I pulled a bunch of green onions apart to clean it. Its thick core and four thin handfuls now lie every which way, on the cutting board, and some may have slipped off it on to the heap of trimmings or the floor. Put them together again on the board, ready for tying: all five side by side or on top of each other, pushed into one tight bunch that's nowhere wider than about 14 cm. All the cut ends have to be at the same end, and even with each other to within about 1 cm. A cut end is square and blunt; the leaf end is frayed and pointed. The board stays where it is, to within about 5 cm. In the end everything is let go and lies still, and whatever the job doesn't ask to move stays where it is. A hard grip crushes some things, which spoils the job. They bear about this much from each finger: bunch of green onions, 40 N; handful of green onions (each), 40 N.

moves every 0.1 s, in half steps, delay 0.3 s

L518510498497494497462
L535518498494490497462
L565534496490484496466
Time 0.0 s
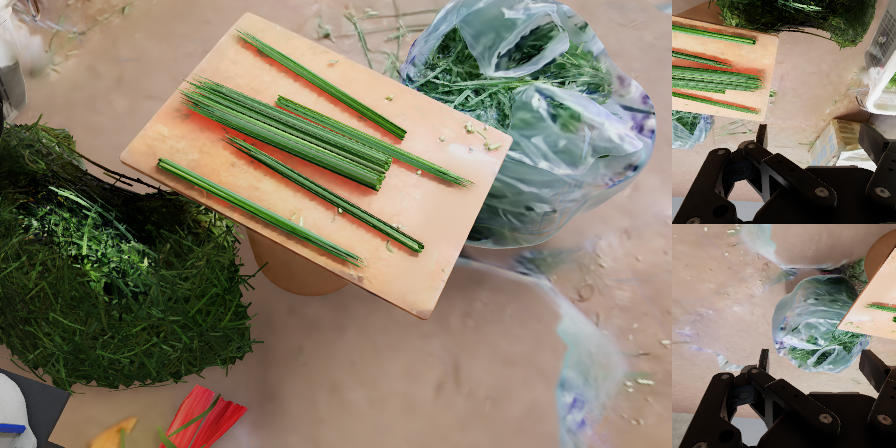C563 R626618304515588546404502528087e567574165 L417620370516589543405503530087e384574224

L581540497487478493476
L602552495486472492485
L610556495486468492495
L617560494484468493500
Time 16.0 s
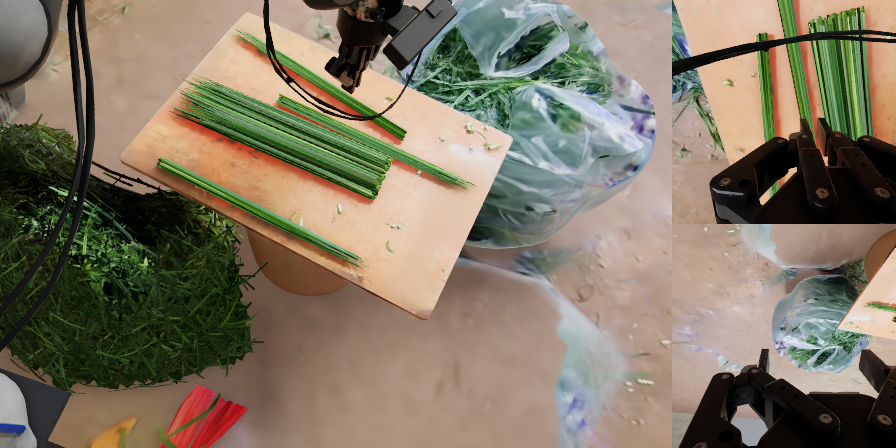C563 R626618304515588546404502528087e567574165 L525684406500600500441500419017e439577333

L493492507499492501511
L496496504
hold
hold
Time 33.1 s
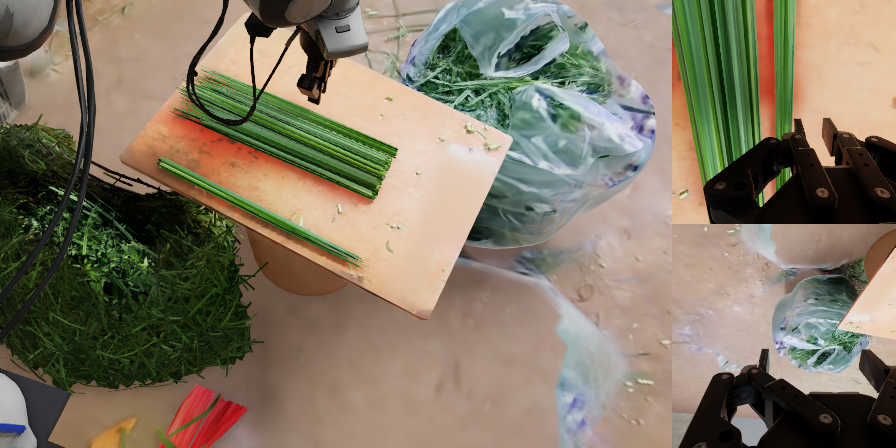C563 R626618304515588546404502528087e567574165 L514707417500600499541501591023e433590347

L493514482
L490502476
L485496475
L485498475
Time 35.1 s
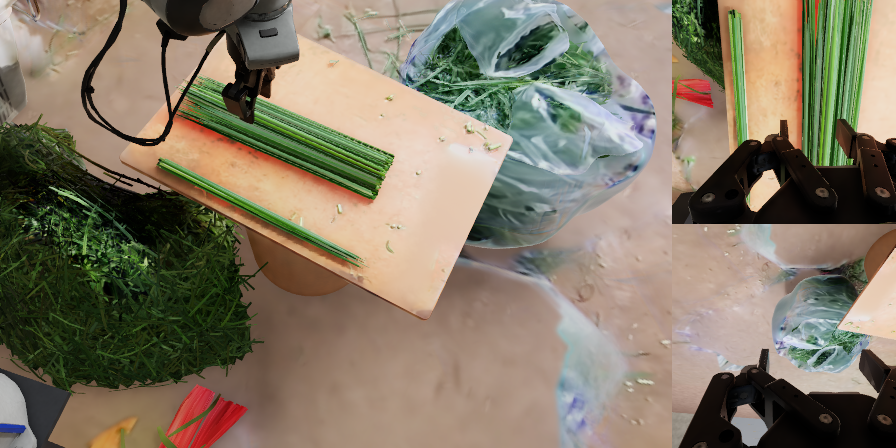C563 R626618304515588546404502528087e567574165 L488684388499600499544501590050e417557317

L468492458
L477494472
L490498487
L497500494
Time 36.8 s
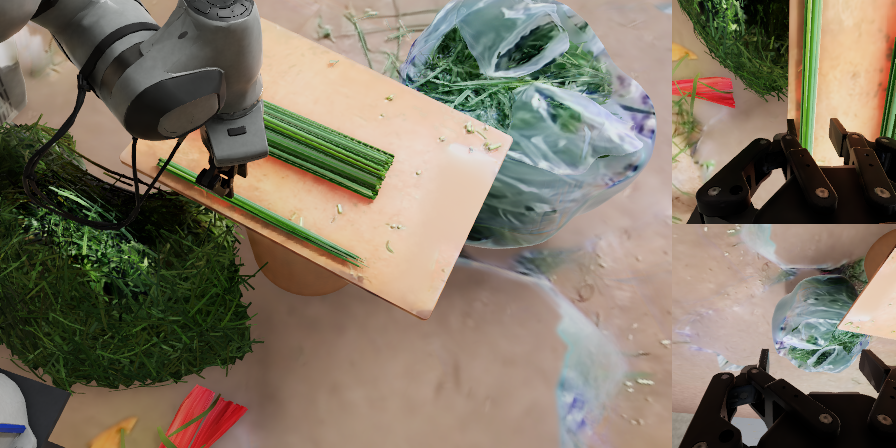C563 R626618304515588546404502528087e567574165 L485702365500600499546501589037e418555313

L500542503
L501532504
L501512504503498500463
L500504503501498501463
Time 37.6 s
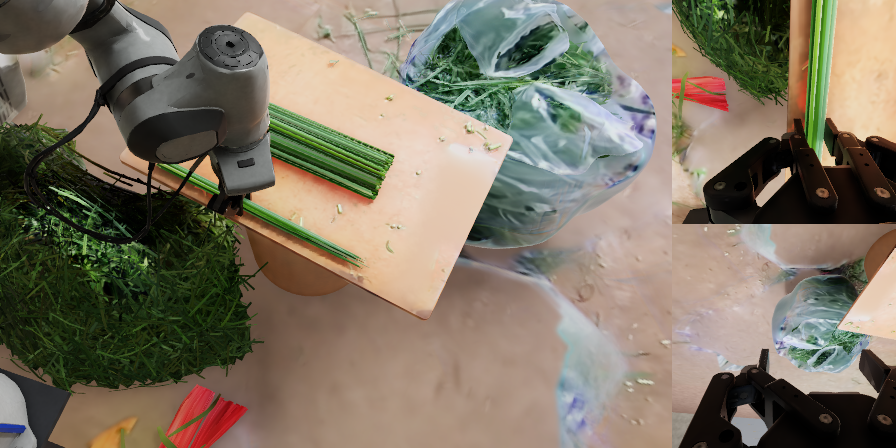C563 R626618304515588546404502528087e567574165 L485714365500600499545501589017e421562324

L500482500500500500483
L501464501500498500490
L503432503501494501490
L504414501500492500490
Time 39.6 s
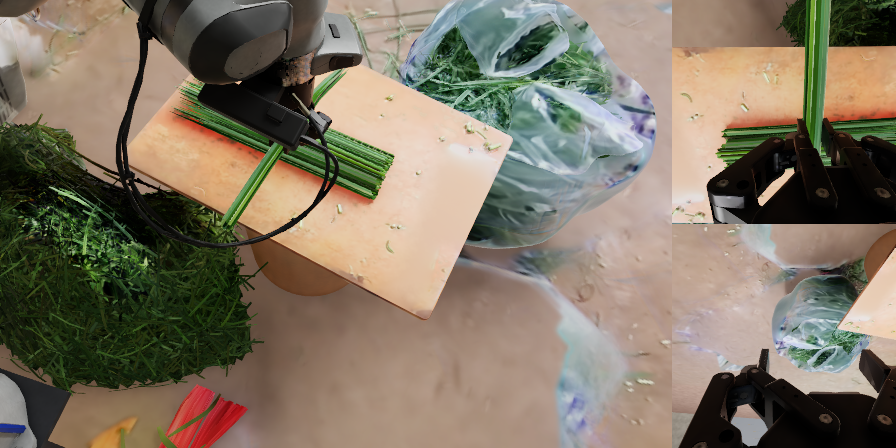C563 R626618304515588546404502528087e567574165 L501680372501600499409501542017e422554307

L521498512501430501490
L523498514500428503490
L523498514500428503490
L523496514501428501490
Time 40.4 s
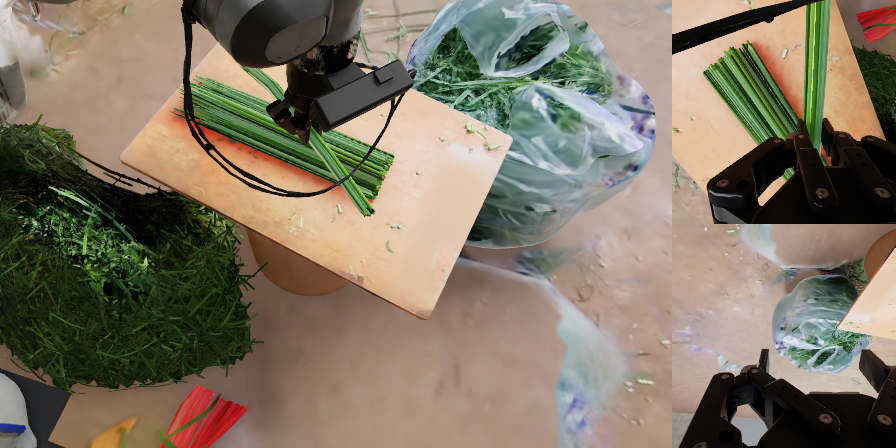C563 R626618304515588546404502528087e567574165 L511679377500600499425500434017e427558313

L509498508501466501490
L504498507500478500490
L501500504500488500490
hold
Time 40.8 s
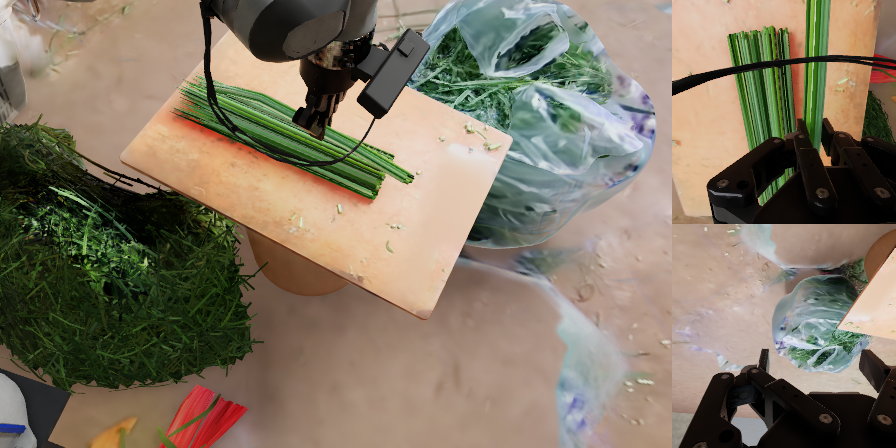C563 R626618304515588546404502528087e567574165 L514679378500600499452499412017e430559314

hold
hold
hold
hold
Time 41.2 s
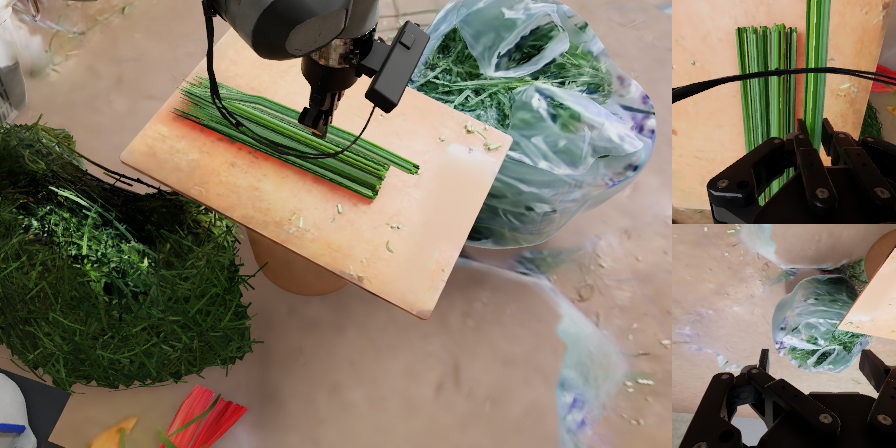C563 R626618304515588546404502528087e567574165 L515679379500600499459499409017e430559314

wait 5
L499508518
L495516537
L490530568
L489536584
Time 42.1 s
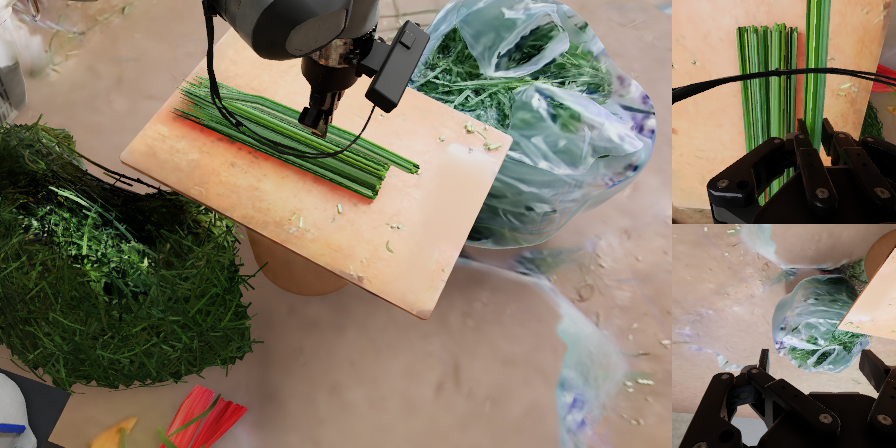C563 R626618304515588546404502528087e567574165 L514679379500600500459500409017e430560315

L490540579
L494544561
L499548530
L500552514
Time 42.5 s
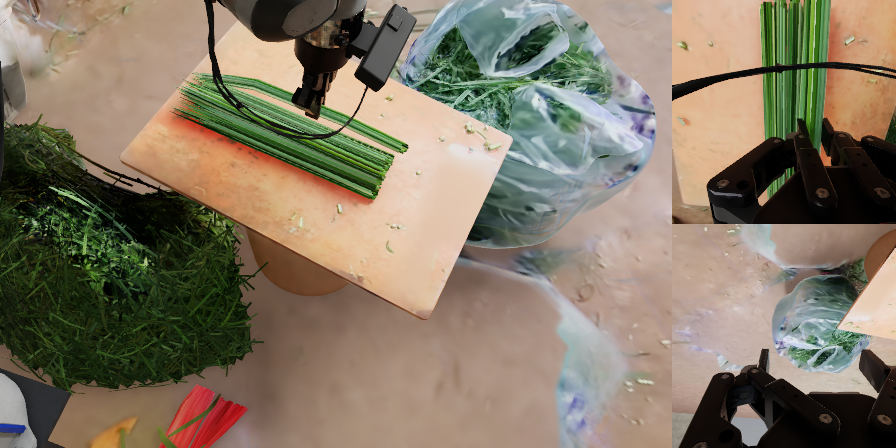C563 R626618304515588546404502528087e567574165 L512685393500600500460500409017e433565322

L501556501
L501556501
L500546500
L499536501
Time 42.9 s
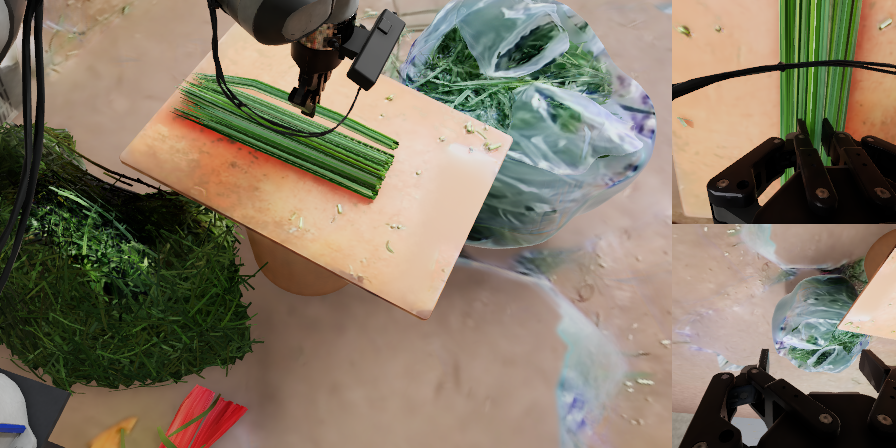C563 R626618304515588546404502528087e567574165 L512697399500600499459499409017e436571329

L499514501500498500514
L501504501500498500507
L501500501500500500506
L501500501
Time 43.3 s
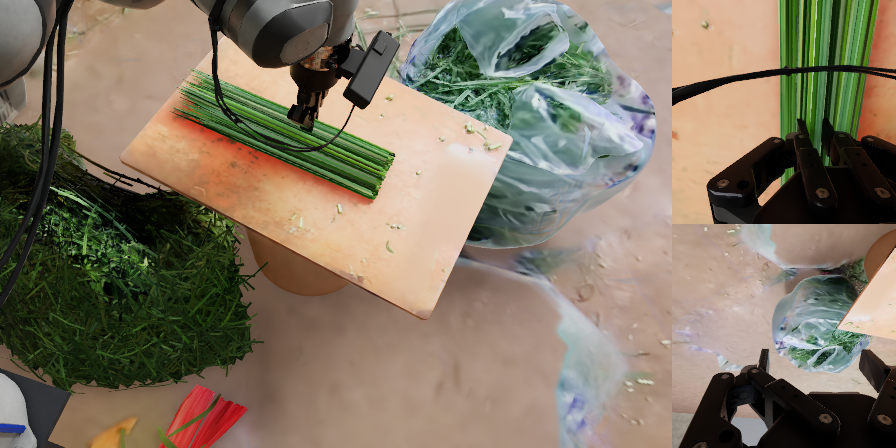C563 R626618304515588546404502528087e567574165 L511704399500600499459500409017e438575331

L501480501
L503458500
L510424493
L517404486
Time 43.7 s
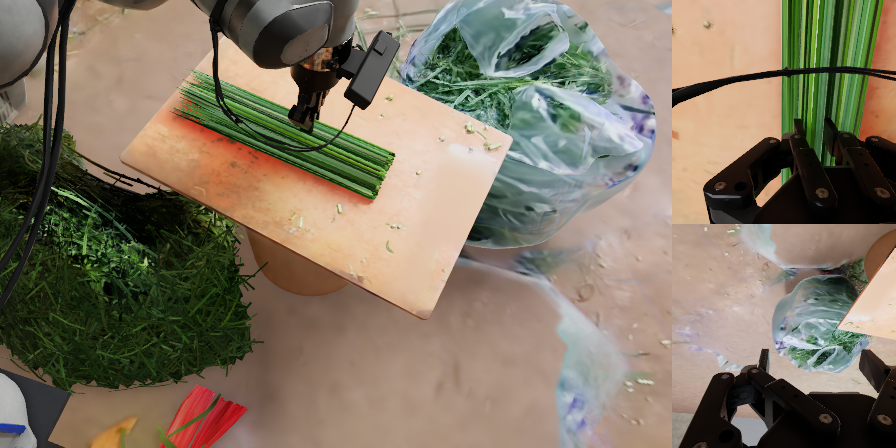C563 R626618304515588546404502528087e567574165 L512704399500600500460500408024e438574331

L535392478497500500540
L548390474497500500540
L552406472499500501540
L546424475499500501540
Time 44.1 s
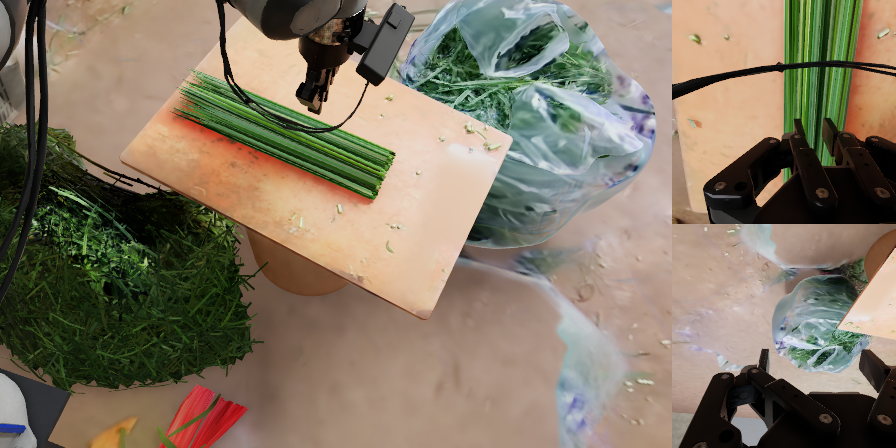C563 R626618304515588546404502528087e567574165 L515688399500600500460500408025e436569326

L529454484497500500540
L521468490497500500533
L507486496499500499524
L504496496499500499515
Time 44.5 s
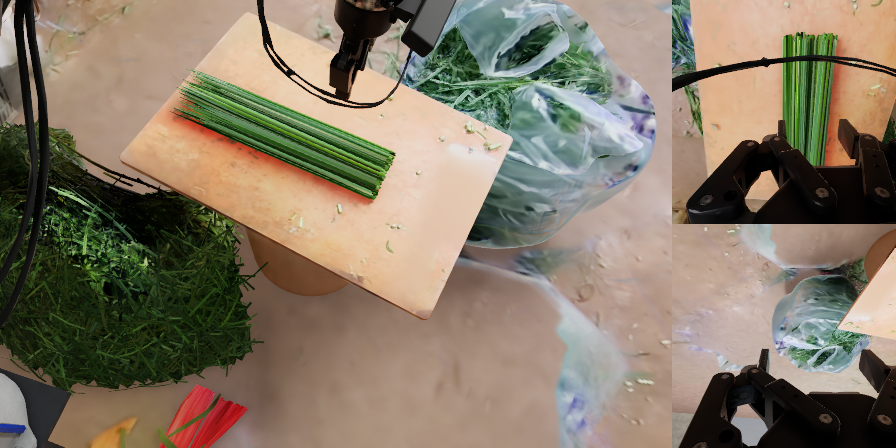C563 R626618304515588546404502528087e567574165 L525669394500600500459500409058e437566321

L499502496499500499506
hold
hold
hold
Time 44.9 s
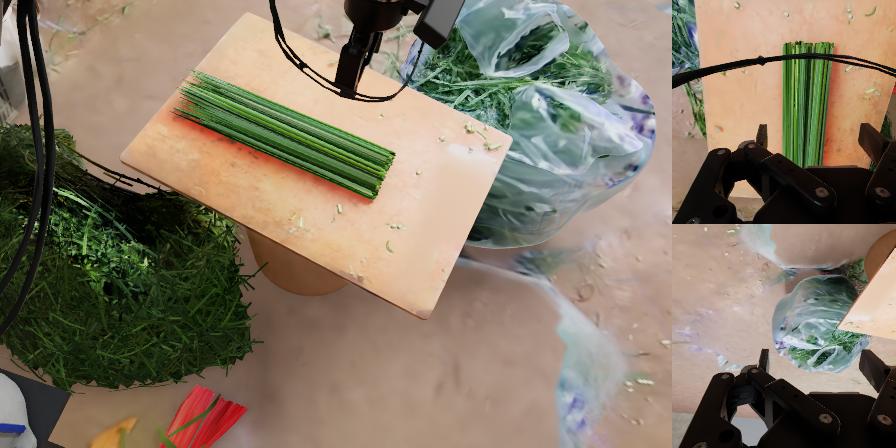C563 R626618304515588546404502528087e567574165 L526666393500600500459500409087e437566320

hold
hold
hold
hold
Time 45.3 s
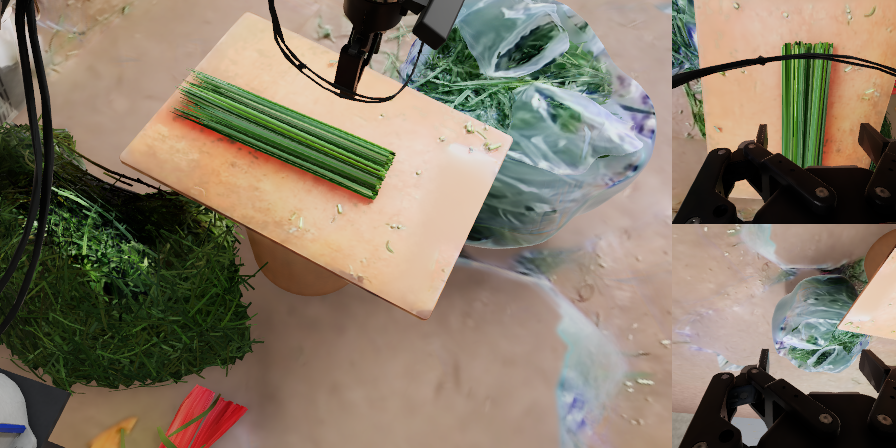C563 R626618304515588546404502528087e567574165 L526666393500600500459500409087e437566320

hold
hold
hold
hold
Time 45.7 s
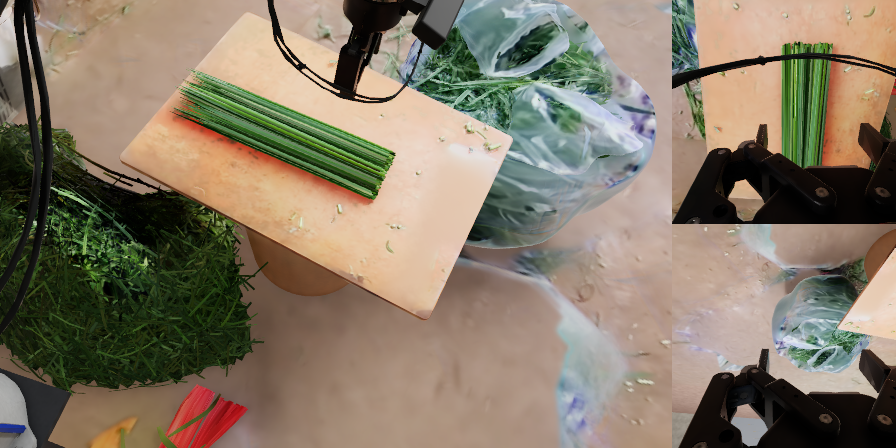C563 R626618304515588546404502528087e567574165 L526666393500600500459500409087e437566320

hold
hold
hold
hold
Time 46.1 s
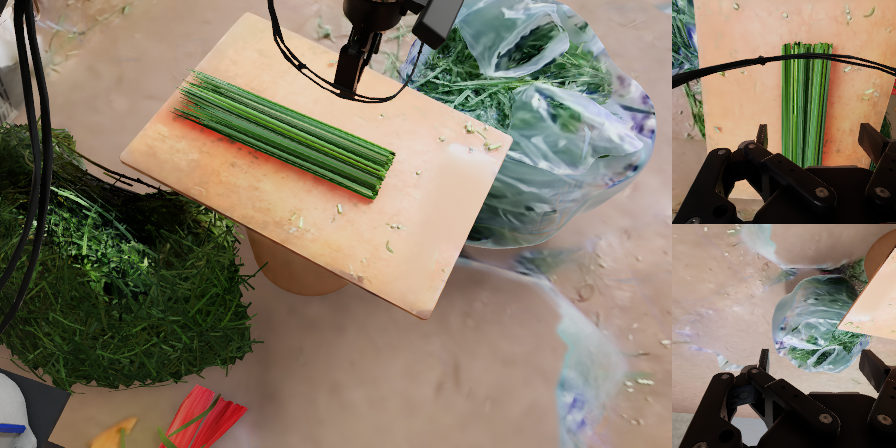C563 R626618304515588546404502528087e567574165 L526666393500600499459500409087e437566320

hold
hold
hold
hold
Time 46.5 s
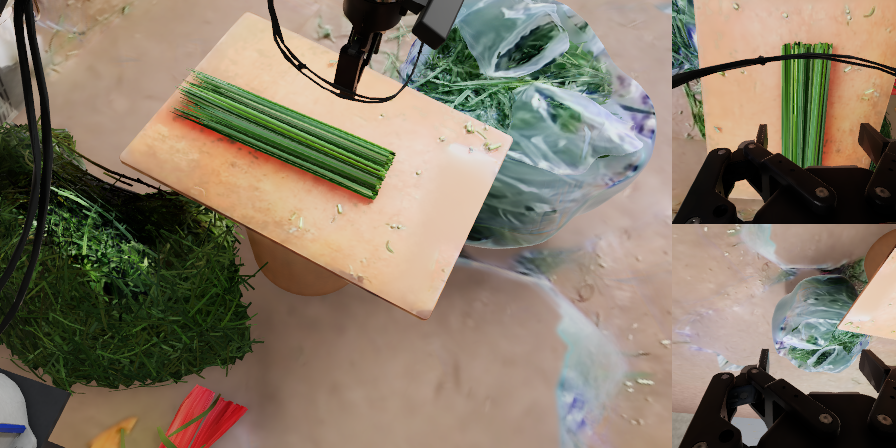C563 R626618304515588546404502528087e567574165 L526666393500600499459500409087e437566320

done
